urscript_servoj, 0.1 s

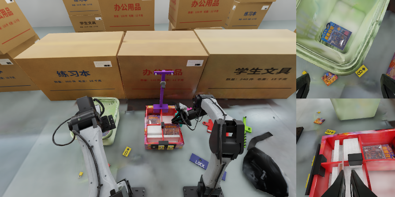R joints -4 111 90 -83 -60 -96, 337 -77 180, -5 87 -49, 99 -1 -13, 11. L joints 24 73 88 -78 1 2, 248 312 273, 42 17 -89, 39 -92 0, 97. Camera -71 69 822, 68 1 -73, -1 -100 -2
servoj([-0.0645, 1.9329, 1.5784, -1.4407, -1.0386, -1.6772]) # right
rq_move(226) # right
servoj([0.4270, 1.2692, 1.5287, -1.3651, 0.0109, 0.0280]) # left
rq_move(2) # left

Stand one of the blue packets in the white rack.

servoj([-0.0742, 1.9366, 1.6231, -1.5583, -1.0301, -1.7101]) # right
rq_move(228) # right
rq_move(0) # left
